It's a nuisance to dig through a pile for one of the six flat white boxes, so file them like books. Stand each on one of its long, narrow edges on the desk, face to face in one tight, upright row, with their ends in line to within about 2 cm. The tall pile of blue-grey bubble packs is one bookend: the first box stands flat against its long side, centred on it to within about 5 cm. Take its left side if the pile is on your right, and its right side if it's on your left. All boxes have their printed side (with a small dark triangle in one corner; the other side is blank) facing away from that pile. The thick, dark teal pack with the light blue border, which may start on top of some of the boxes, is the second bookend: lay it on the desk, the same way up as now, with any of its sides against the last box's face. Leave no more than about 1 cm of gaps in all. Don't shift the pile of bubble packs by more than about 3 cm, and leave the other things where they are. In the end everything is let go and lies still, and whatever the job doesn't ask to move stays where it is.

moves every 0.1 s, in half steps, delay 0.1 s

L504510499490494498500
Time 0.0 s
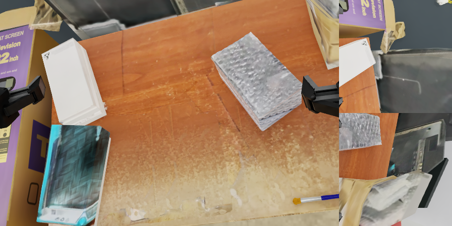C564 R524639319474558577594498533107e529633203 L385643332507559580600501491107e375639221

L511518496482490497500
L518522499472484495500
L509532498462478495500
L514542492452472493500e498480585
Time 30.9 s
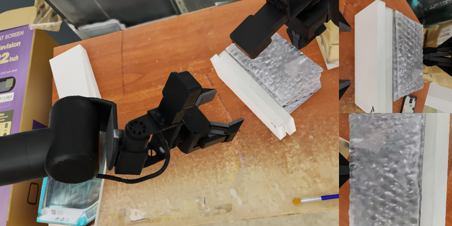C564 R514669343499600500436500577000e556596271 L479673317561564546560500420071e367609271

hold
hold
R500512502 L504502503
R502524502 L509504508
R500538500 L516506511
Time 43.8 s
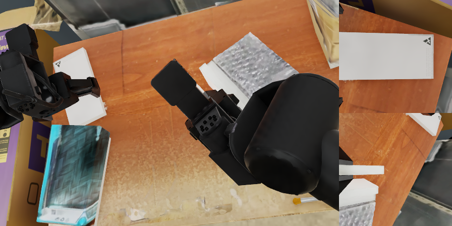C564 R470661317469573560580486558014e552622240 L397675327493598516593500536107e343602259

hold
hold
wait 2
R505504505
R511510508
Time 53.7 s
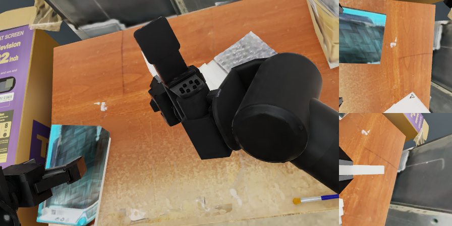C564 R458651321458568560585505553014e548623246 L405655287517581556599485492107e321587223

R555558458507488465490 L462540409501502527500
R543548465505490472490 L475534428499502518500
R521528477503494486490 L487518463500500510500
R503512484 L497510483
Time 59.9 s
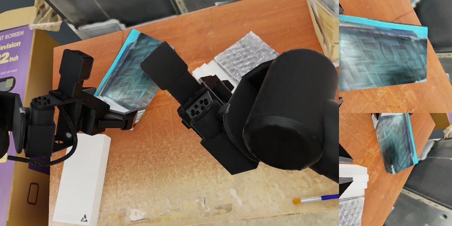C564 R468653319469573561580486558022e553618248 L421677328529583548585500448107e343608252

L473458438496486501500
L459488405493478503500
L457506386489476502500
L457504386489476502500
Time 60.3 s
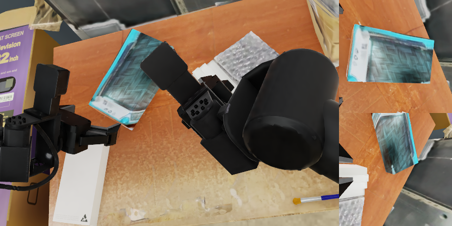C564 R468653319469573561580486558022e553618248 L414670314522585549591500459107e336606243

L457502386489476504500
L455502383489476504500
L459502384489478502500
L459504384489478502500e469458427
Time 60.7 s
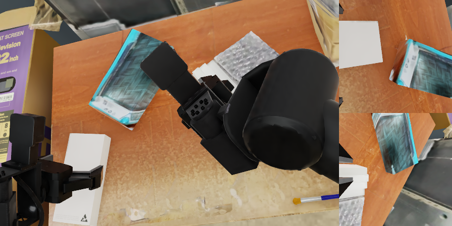C564 R468653319469573561580486558022e553618248 L404670289510588546598499479107e327600227

L469504408491484502500e478466445
L477504430491488502500
L486500467496494501500
L496502487
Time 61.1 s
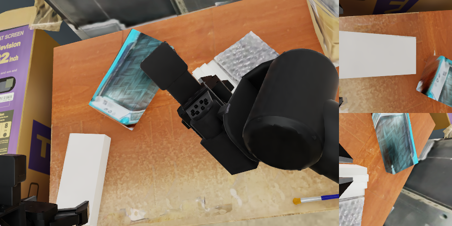C564 R468653319469573561580486558022e553618248 L399670275505591542599500488107e323594218

hold
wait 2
R483488505500502512500 L499512504
R464476509499504526500 L501526506
R446464516498508540505 L501536506500500500496
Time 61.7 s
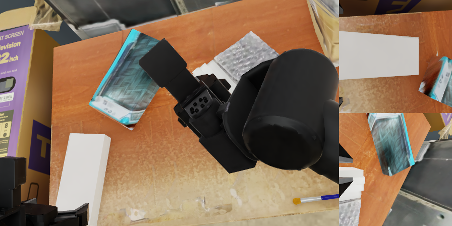C564 R466651320465571561581491558022e552619247 L399672275505591542599500488107e323594218

R435456520499510549505 L500542508
R431454519498510553508 L498538508500500502494
R431456519498510553505 L499532506
R431456521496510552507 L500518502
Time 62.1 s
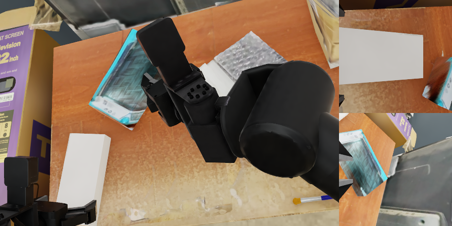C564 R451641324445555563582522552028e547625243 L399679277505590543599500488102e325599218

R431456519496510554505e429548464 L500508498
R431454521498512553507e422548463 L500502498498500500469
R431456519496512552505 L500502498498500500469
R442466513496506542505 L498500502500500500477
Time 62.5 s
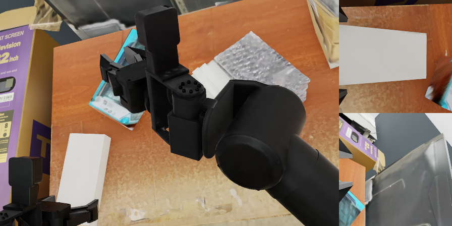C564 R435629330432528568569557545037e533634236 L399681277505591542599500488083e326600218

R457478510498504532500 L498500502500500500487
R480490506499504516500 L498500502500500500487
R494502499 L498500502500500500487
L498474500
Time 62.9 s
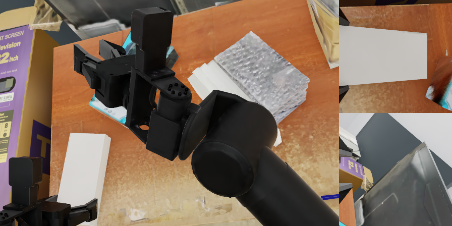C564 R429626331430519569561566543040e525637234 L399681277505591542599500488083e325599218

L499448496
Re513496509 L517424530513498484490
Re516494511 L533414559522494468490
L537426582526492460490
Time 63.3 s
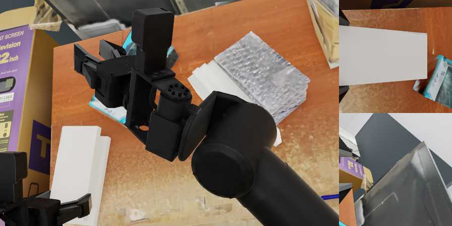C564 R429626331430519569561567543040e526636234 L401670280512588546599492490083e323595218

L542442591526492458490
L539450595526490458490
L543450594527490454490
L542454591527490456490
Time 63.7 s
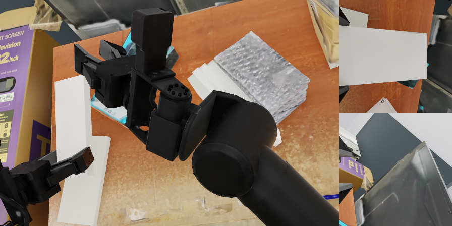C564 R429626331430519569561566543040e527636235 L410657299534570563592463491083e324595219

L542456591525490456490e533568500
L533462573519492465490e533562498
L522472555515492474490
Re509496508 L513484529509496485490
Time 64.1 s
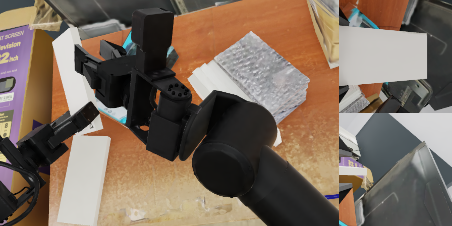C564 R429626331430519569561566543040e527636235 L418649316547547575579440488083e329605219

Re509496508 L505496507
hold
hold
hold
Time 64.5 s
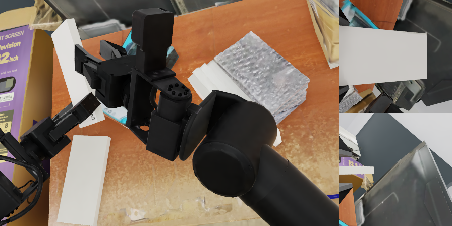C564 R429626331430519569561566543040e527636236 L419648318547543577577437488083e330608219

R483514503500500500494
R464528505500500500494
R455532504498498500490
R458528506498498500493
R477514506500500500488
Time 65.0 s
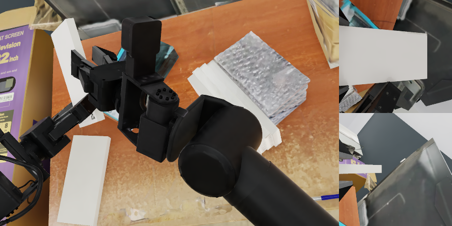C564 R423632332430520569562566543031e523637236 L419648318548543577577437488083e330608219

R492502500502500502491
R498498500502500502494
hold
hold
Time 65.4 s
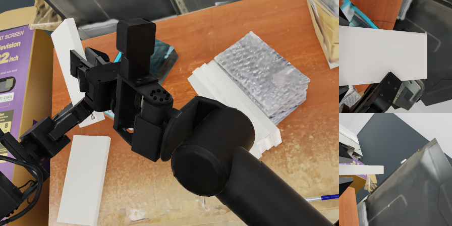C564 R421632333430519569561566543021e521637237 L419648318548543577577437488083e330608219

hold
hold
R500500500500500500486
R500500500500500500486
R500500500500500500493e513494515
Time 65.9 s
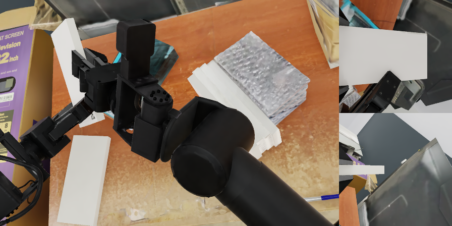C564 R421633333430519569561566543015e522637237 L419648318548543577577437488083e330608219

R500500500500500500493e517494518
R498500500500498498493 L500500500500500500524
L500500500500500500524
L484484489500500502519
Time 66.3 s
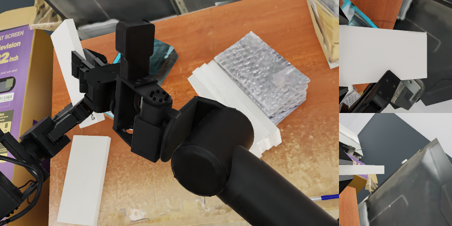C564 R420633332430520569561566543015e524636239 L419647318548543577577437488102e329605219

L468470478500500502506
R522512492500498488490 L455496447490504519500
R540526481501496474490 L453530418479506535500
R562534473502494460490 L458556409474508542500
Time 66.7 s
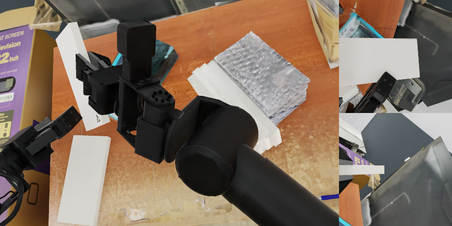C564 R423635331431525568565562544015e527635239 L412646311544551574582444490107e325597217

R574542465503490452490 L467570408473510544500
R582542465504490448490 L471576409473510544500
R582546463504490448490 L471576409471510543500
R580544462504490448490 L472574411471510543500
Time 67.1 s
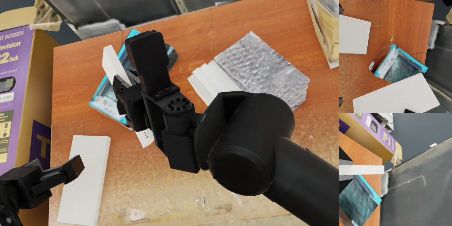C564 R439646324440548564580535549015e541628241 L404660292527576559596471492107e321590216

R582546463502490447490 L473568416474510542500
R579544462504488448490 L480552433479508533500
R580544464504488448490 L485540448485506524500
R563536469502492460490e516486501 L490522476491502513500
